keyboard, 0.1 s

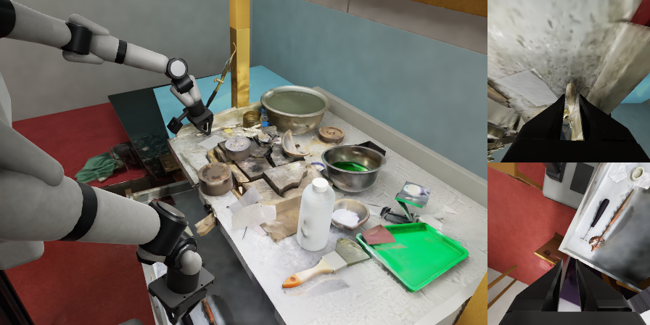R -123 624 398, -17 98 -10, 64 19 74, 22. L -130 626 1095, 24 94 24, -55 -7 83, 24. Camera 839, 0 57 82, 100 0 0

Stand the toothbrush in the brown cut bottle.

L> a1 f1 w1
